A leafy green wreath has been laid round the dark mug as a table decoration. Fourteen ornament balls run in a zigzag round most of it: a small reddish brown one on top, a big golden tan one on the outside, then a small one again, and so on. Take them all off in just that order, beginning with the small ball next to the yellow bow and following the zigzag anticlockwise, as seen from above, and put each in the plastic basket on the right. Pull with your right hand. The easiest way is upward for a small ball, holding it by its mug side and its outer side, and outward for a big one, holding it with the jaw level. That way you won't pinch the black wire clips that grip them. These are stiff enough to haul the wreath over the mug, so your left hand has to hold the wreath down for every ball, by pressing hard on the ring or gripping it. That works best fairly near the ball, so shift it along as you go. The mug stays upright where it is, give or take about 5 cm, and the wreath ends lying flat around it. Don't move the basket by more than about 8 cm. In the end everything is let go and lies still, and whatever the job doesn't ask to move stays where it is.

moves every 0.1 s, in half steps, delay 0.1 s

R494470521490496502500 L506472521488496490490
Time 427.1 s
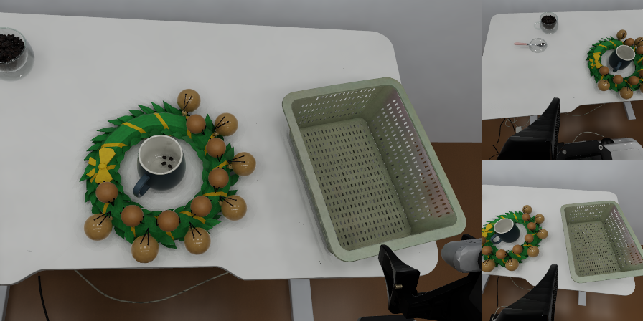C564 R570625282488563577599502514100 L427624273506569572600496495100

R487440543480490502500 L514446542474492478490
R465416586474486501488 L524426587460486469472
R450408619471484499488 L535422624454480461476
R428428641473484495486 L541448651453478464468
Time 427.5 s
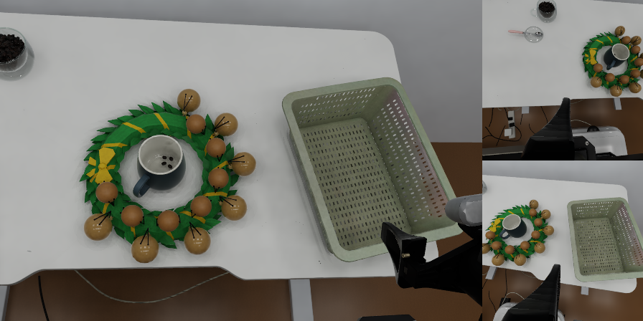C564 R566616290483573567598505519092 L429616280510580559599486502074

R406450645474484492492 L546472664456476467479
R393482639480488489490 L550508664459474473472
R381502631482488489493 L551530661459474477481
R369524617484486489490 L556558652462476480475
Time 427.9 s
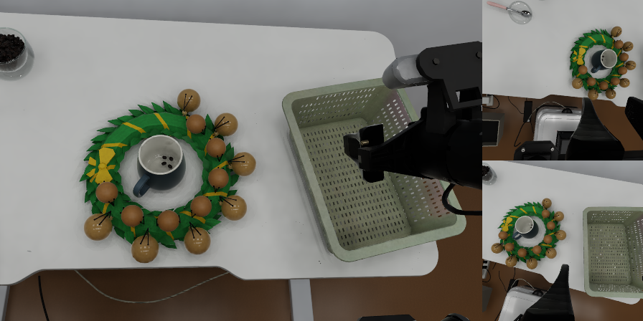C564 R551610312481584551596505528077 L435613306518592536594474521036

R362538604486486488493 L557576646463476484484
R357556587489486486491 L558594632465476486482
R355564573492486487494 L560604621468476490489
R354578557494488487492 L560620605468478492491
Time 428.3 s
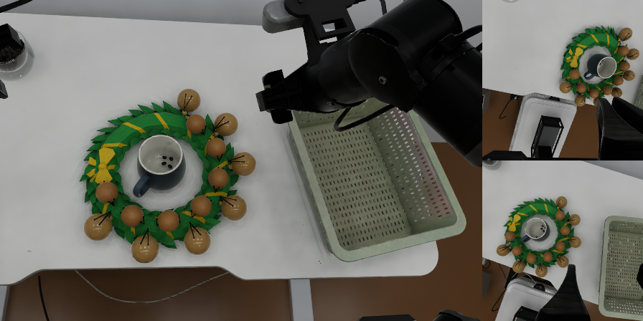C564 R528619328484590540593501536065 L443628329521597515588475539005

R354586545496488487495 L559630593470478493500
R357596528496488487500 L557640577471478495500
R361602517498486486500 L557644567471478495500
R367610504498486488500 L554648551471478497500
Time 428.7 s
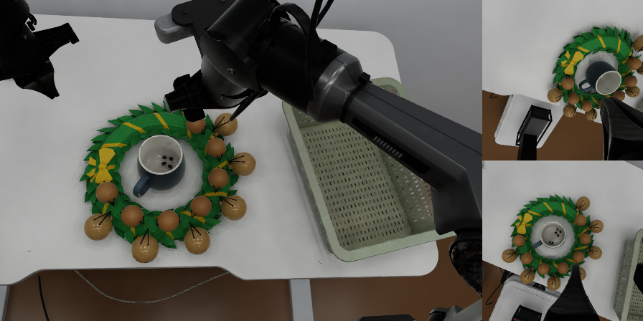C564 R504635334489594533590495544059 L452651343521598498583483554000

R371614493500486488500 L552650539473480499500
R376620480500486488500 L547636522478482500500
R383622470502486489500 L541620515482484501500
R393624460502486489500 L532586508488486500500
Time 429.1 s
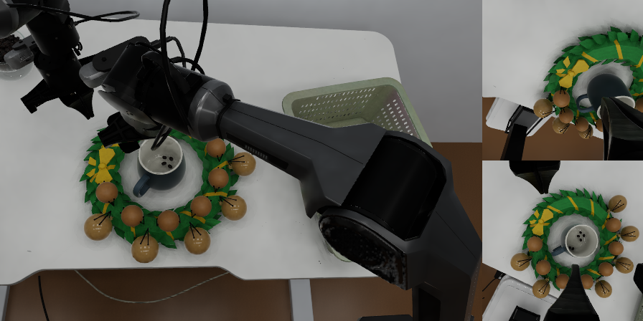C564 R484656331494595530585489551059 L458676348521596484577493564000

R400626453502488489500 L523562506492490499500
R418612454503488491500 L517532505496494499500
R435598455505490493500 L513512506
R456568467505492495500 L511502506
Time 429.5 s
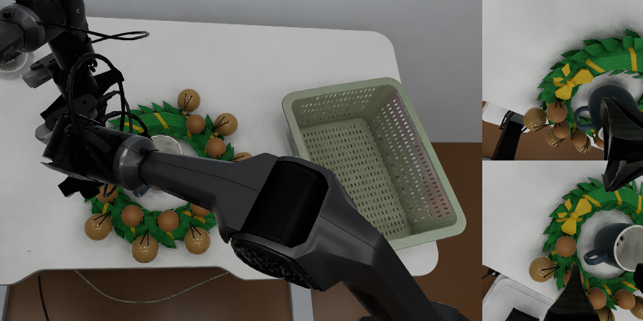C564 R469678322498596529580484558059 L461687349521596480574498567000

R466546480504496497500 L509498504
R479522494 L509498503
R488504502 L508498501
R494496503 L508500501
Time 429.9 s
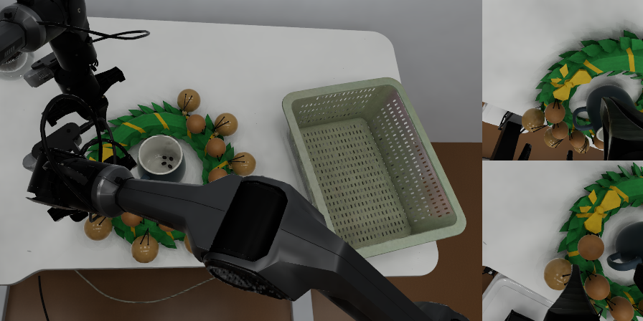C564 R465687318499596529578482560059 L461687349521596481574497567000

R497494505 L506500501
R497496505
R496494503
R498496502
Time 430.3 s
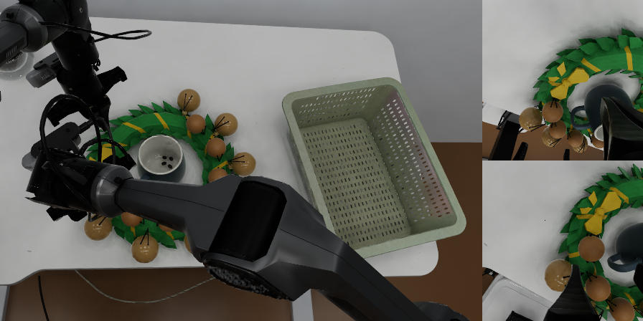C564 R464686318499595530578482560059 L462686349522596481573497568000

hold
hold
hold
R499520506 L501528496
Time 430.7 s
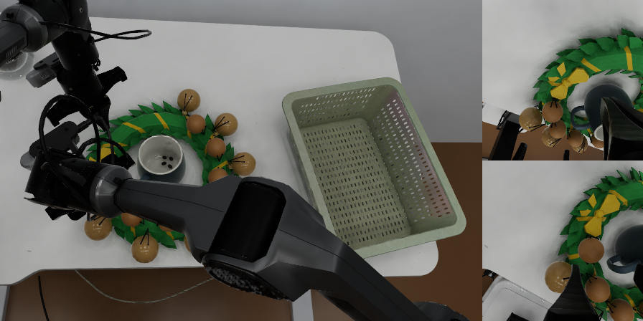C564 R464686319499595530578482560059 L462686349522596481573497568000

R500540512 L503558491
R501560518 L503576491
R502568524 L500582490
R499562527 L499568492
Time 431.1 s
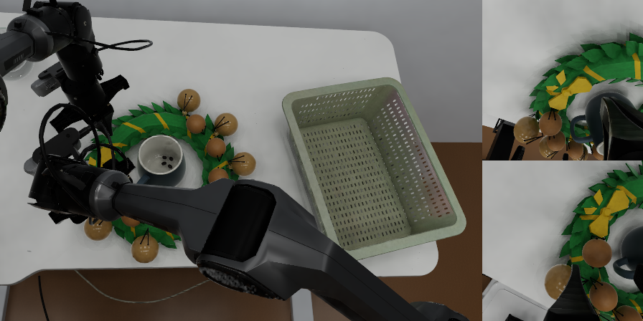C564 R464693319500595530577481561059 L463694349522596482572497569000

R499554529 L499554492
R498542525 L497542494
R500532520 L497536492
R499522514 L491542485
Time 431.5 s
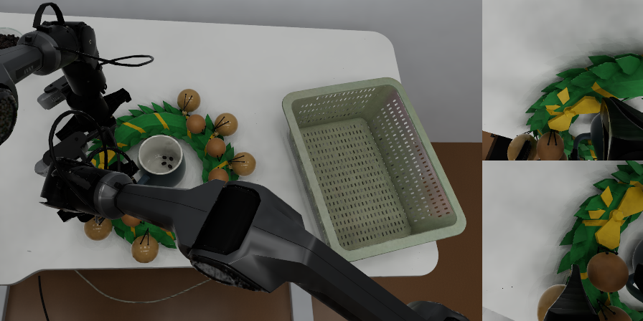C564 R464702322500595530578481559059 L463703348522596481572497569000

R498514513 L486550476496502503500
R500508510502498502490 L485548474
R502504510502498502490 L483554471492502503500
R501502508500500502460 L483552471492502503500
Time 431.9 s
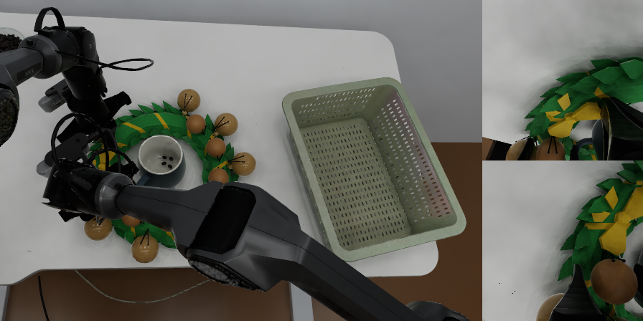C564 R464704323499595531578481560053 L463704348522596482573496569000

R505504505500500500460 L483552471492502503500
R507504503500500500463 L483550471492502503500
R505502503500500500463 L484552470492502503500
R505504503500500498463 L483552471493502505500
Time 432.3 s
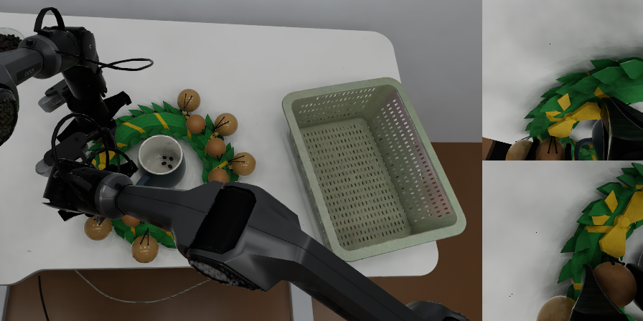C564 R464704324499595531578481560037 L463704348522596482573496569000

R503490504 L483550471493502505500
R501476504 L484550470492502503500
R500452502 L484552470492502503500
R498430502 L483552471493502505500
R520402500496508501490 L483550471493502505500
